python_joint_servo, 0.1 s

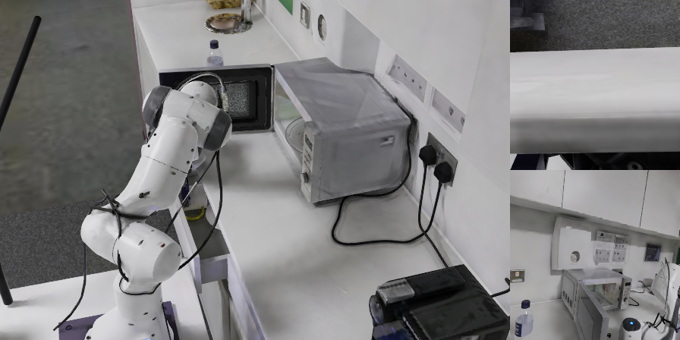R joints 40 44 31 -110 -41 144 98, 574 -200 -154, -2 -3 -100, 100 0 -2, 87. Camera -1075 4 1201, 77 -21 -60, -26 -96 0
arm.servo_j([0.704, 0.773, 0.538, -1.918, -0.713, 2.507, 1.711])
arm.gripper.move(0.087)

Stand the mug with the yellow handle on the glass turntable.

arm.servo_j([0.711, 0.789, 0.528, -1.913, -0.723, 2.528, 1.718])
